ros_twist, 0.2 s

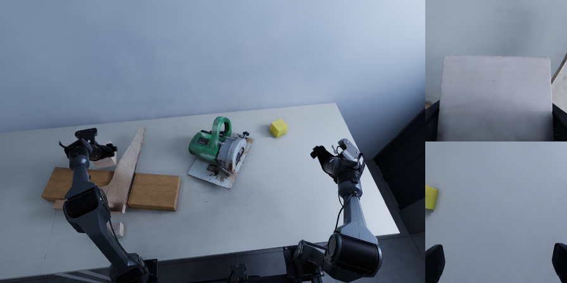R 298 -424 197, 52 -19 -83, -75 -57 -34, 98. L 469 461 134, 46 4 -89, 12 -99 2, 80. Camera -125 32 1053, 55 -4 -83, -9 -100 -2

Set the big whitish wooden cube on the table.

right_twist: {linear: {x: 0.000, y: 0.000, z: 0.000}, angular: {x: 0.00, y: 0.00, z: 0.00}}
right_gripper: {position: 0.100}
left_twist: {linear: {x: 0.094, y: 0.075, z: -0.080}, angular: {x: -0.03, y: 0.04, z: 0.32}}
left_gripper: {position: 0.039}
